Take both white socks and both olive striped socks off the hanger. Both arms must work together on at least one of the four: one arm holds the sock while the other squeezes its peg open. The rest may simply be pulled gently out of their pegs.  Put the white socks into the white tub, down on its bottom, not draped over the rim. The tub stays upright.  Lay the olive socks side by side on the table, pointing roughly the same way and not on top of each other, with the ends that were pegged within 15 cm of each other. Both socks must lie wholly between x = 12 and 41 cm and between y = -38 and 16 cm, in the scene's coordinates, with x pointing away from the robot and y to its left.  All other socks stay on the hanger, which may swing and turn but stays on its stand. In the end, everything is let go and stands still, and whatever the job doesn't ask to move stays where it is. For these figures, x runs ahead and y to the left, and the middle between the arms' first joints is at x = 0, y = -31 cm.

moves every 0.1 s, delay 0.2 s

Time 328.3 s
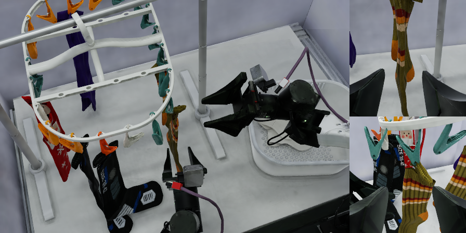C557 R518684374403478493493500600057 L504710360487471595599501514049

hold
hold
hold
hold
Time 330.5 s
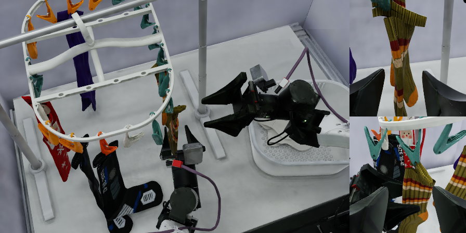C557 R518684374403478493493500600057 L502705373485464592599503517049

L500497500
hold
hold
hold
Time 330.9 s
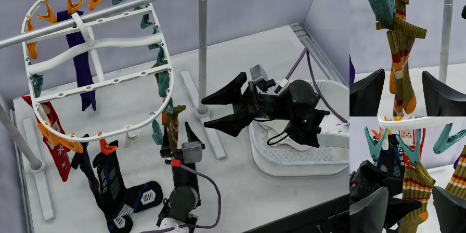C557 R518684374403478493493500600057 L502702373485462591599501517049

R497498500 L500501500499500500460
R494496500 L500501500499500500460
R486492499 L500501500499500500462
R478486498 L500501500499500500489
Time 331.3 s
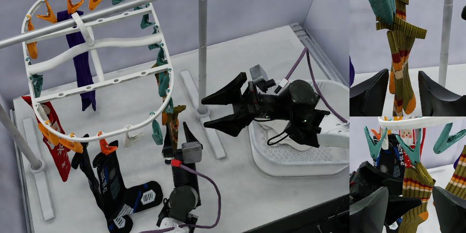C557 R517684374403478493493500600057 L502702373485461591599500517025

R471481497 L500501500499500500494
R468480498 L499501500499500500494
R468483500 L499501500499500501494
R469487502
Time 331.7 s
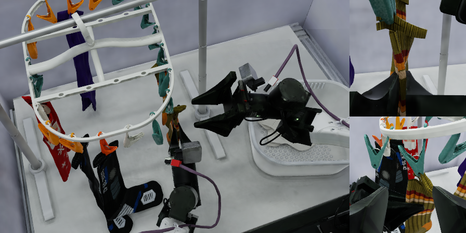C557 R510681372403478492491501600057 L502702373485461591599500516007

R472490502501503500500
R474491502
R479492502
R483491502
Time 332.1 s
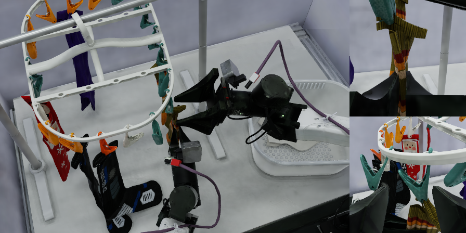C557 R500678371403478492491501600057 L502702373485462591599500516007

R489492503
R492492502
R496493502
R498493501
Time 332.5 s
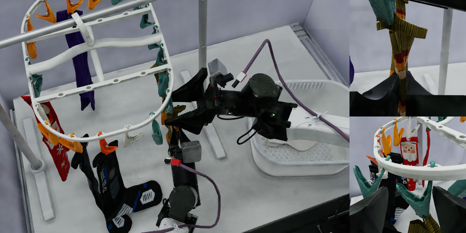C557 R495678371402479493492502600057 L502702373485462591599501516007

R500493501
R500493501
R500493501
R500492501503500502500
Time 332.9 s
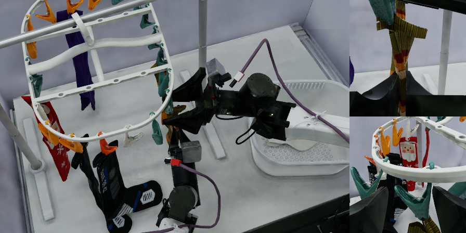C557 R494678372402479494493502600057 L502702373485462591599501516007

R500493500
R500495500
hold
hold
hold
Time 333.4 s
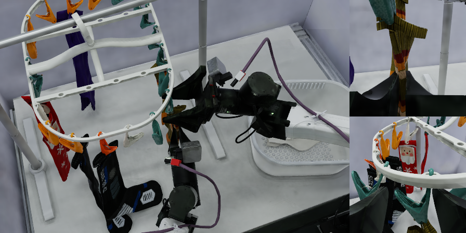C557 R494676372403478493493500600057 L502702373485462591599501516007

R500500500500500500460
R500500500500500500460
R500500500500500500465
R500502491499496499491 L501503501
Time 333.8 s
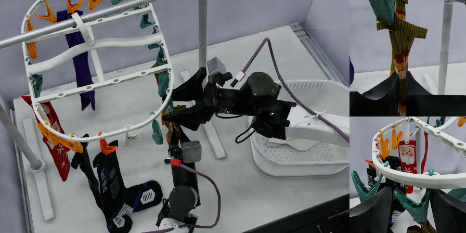C557 R494676373403478495495500600034 L502702373485462591599500516007

R500503491499496499493 L501503501
R500502491499496499493 L501503501
R500502491500496499494 L501503501
R500502493500496499504 L501503501
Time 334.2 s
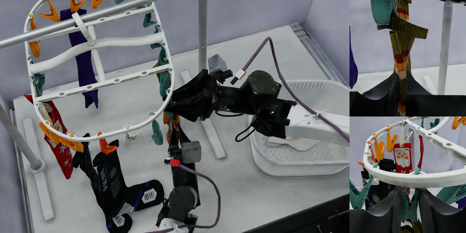C557 R494675374403477498498500600019 L502702373485461591599500516007

R500502495500496499500 L501503501
R500502497500496499500 L501503501
R500502499500496499500 L500503501
R500502500500496499500 L500503501
R500502501500496499500 L500502501
R500502501500497499500 L500502500
R500501500500497499500
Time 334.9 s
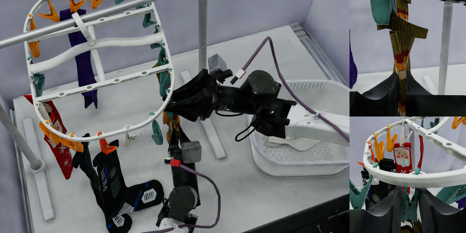C557 R494675375403477497497500600019 L502702373485461591599500516007

hold
hold
L500504499
L501506498
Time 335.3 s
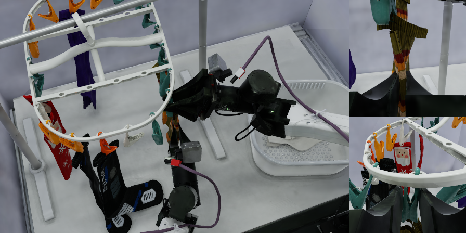C557 R494675375403478497496500600019 L502702373485461591599501516007

L501513496498501499494
L501519493497502499494
L500523491496502499494
R501498500502500501490 L501525491495503499494
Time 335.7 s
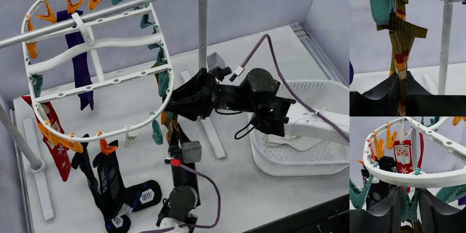C557 R494676375402479495495502600019 L502703373485462591599501516007

R502497500 L501518493497502498494
R501497500502501501504 L502509495499502497494
R501497500 L502504496500502497494
R501497500502501501490 L502502496501502497494
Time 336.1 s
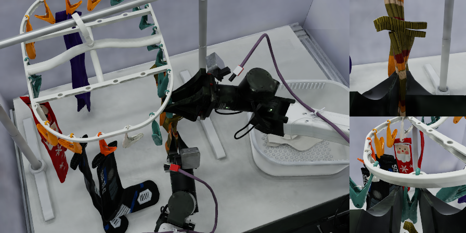C557 R494677375402479494494502600019 L502710371486467593599503515007

R501497499 L502501496501502498494
R501497499501500501504 L502500497501502498494
R501498499 L502499497502501498494
R501498499500500501490 L502499497502501498494
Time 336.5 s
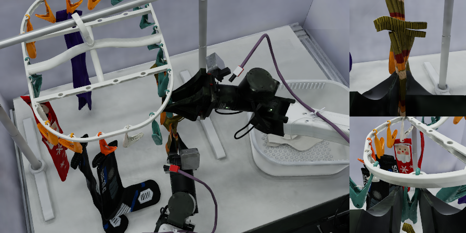C557 R494676375402479494494501600019 L502711371487468594599503515007

R501498499 L502498497502501498494
R501498499500500501504 L501498498
R501498499 L500497499
R501499499500500500490 L499497499
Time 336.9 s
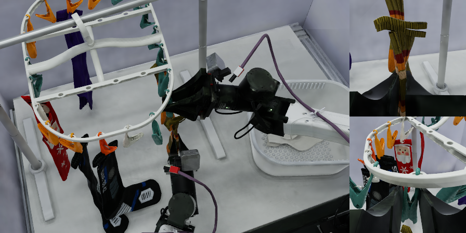C557 R494676375402479494494500600019 L502711371487468594599502514007

hold
R501500499499500500504
hold
R501500500499500500533 L501502495497501502494
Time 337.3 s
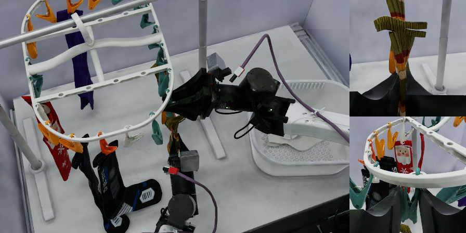C557 R494676375403478494494500600019 L502710371487466593599500514007

R501500500499500500533 L502503490494502504494
R500500502499502500527 L503505481490503508494
R501499511498506500500 L504506475486504511494
R506500515498507500500 L503518470481504520494
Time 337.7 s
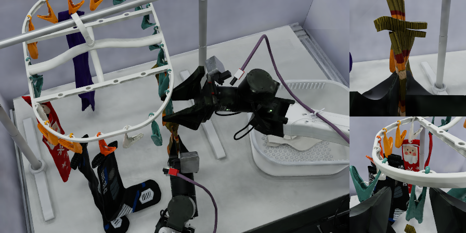C557 R493676371403479488488499599050 L502710369488467594599501513007

R510501515498507500500 L502532468475505529494
R522506514498506500500 L497549473473504539494
R532508513498505500500 L492560478473505546494
R546521517499503493500 L497569482474505550494
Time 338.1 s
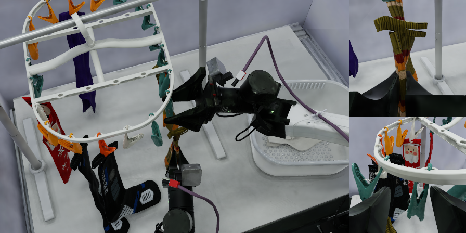C557 R495676370403479488488499599051 L502705358495472596599511508007

R555529517501501487500 L502573484474507552494
R542534536501499483500 L523566488478508545494
R525541555501498481500 L539558491481508538494
R504545570499498482500 L551553495485507530494
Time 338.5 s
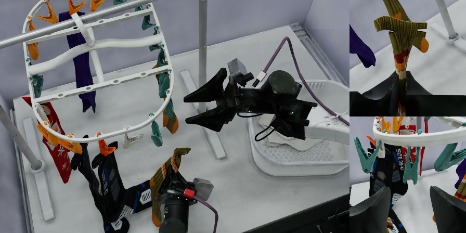C557 R509681374402484491491499600051 L502720351507491599587549498007

R492547576498498483500 L546548498488502525494
R490541564497498486500 L536537500494498519494
R491531552498497489500 L532525501499497513494
R495521536498498493500 L532517502502497508494
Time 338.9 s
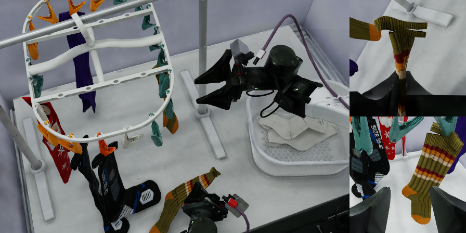C557 R513689394400497492492498600051 L521741348523518596563572471007

R496515527499499495500 L535511503503498504494
R498514518498500496500 L532510505504497500494
R498513514498500496500 L528512505504497497494
R498512513498501497500 L520513504504496494494
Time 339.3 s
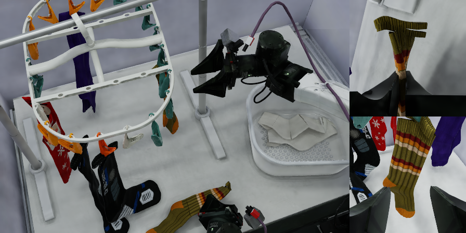C557 R511693404401503490490499599051 L531756345522530593548580463007

R498511513498501497500 L517513504503495493494
R498511513498502497500 L515507504504495491494
R498511513498502497500 L515503505504495491494
R499511512498502497500 L512499505504496491494
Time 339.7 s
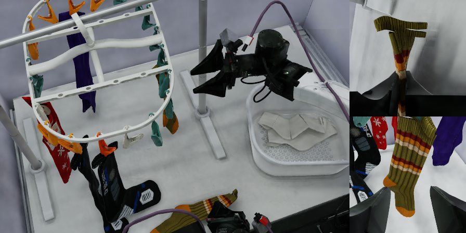C557 R511693404401503488488499599051 L535766344521532592544581462007

R500508508498501498500 L511500504502497492494
R500503504 L510498504501498493494
L509497504501498494494
R499496499 L509497504501499495494
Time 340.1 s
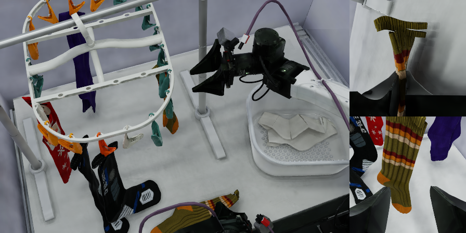C557 R511697407401506490490501599051 L537768344519529594547581465007

R499497499 L508497504501499495494
R499498499 L508497503500499496495
L507497503500499497495
L506498503
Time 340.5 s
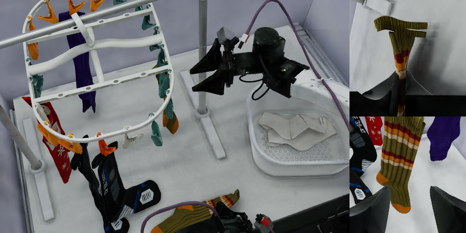C557 R511696407401506490490501599051 L537767345519528594550580466006

L503500501
L499501500
L498502500
L498501500
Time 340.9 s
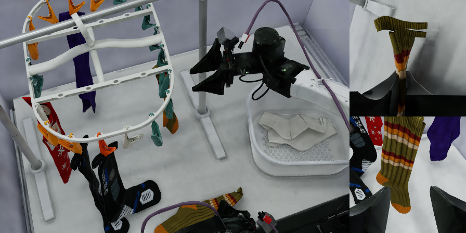C557 R511696407401506490490501599051 L539767345520527594553578466006

hold
hold
hold
L498500500
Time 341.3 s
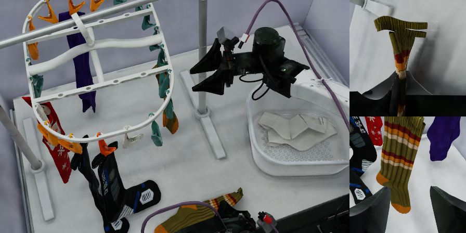C557 R511696407401506490490501599051 L539767345520528594553578466006

hold
hold
hold
hold
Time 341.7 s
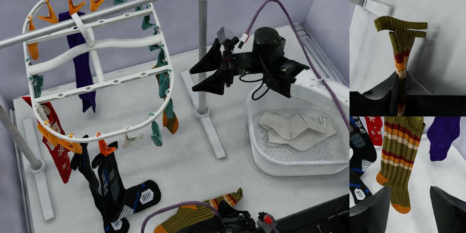C557 R511696407401506490490501599051 L539767345520528594552579466006

R497500499 L499499500500500499530
R493500499 L499499500500500499530
R482500497500499500500 L499499500500500499526
R473501496499498500500
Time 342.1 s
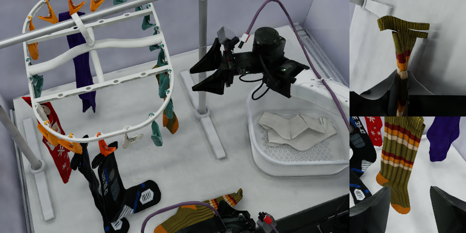C557 R511696407401505490490500599051 L539767345520528594551579466021

R463503493 L499497496
R458506490498498498500 L499495492
R461507492497500497500 L495489482
R465508495497501497500 L492485472
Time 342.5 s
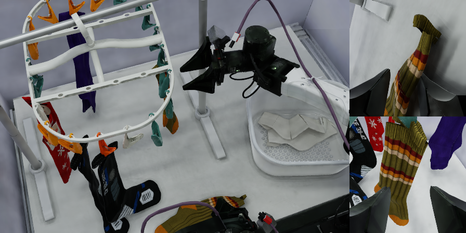C557 R503694406401503486486498599051 L539767345520528594551579466035

R473509498496503496500 L488478470
R478510500496503496500 L486474473500497502500
R484510500496504496500 L483477482499496504500
R489509500496503496500 L482482487498496507500
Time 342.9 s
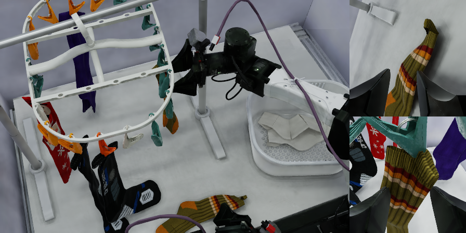C557 R492694404401503483483497599051 L541759338524525594554577465035

R494509499496503496500 L485491492497496508500
R496508500496503496500 L491494495498497507500
R498508500497503497500 L495498497498498506500
R498507499497502497500 L497501498499498505500
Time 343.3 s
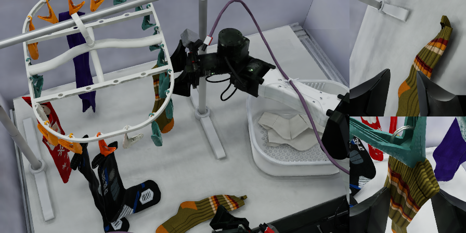C557 R489695404401503484484497599051 L537751334522525594555577467035

R498507499497502497500 L499500500499498503500
R498507499497502497500 L501497500
R498506498497501497500 L502496501
R499505499498501498500 L502497501
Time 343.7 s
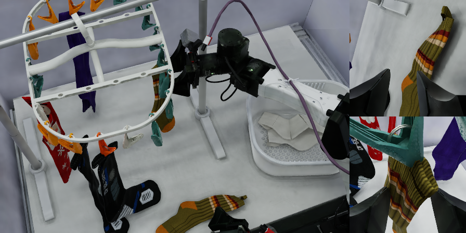C557 R489695404401504485485498599051 L536752333520528594551579466035

R500503500 L502497501
L502498500
hold
hold
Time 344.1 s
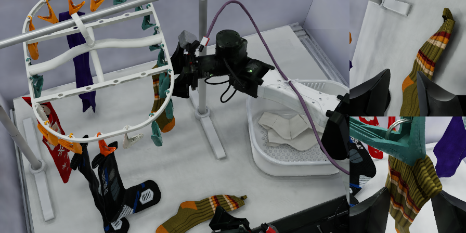C557 R488697404401506486486500599051 L536751333519528594552579466035

hold
hold
R500500500500500500460 L502496503499501498500
R500500500500500500460 L505489505498501495500
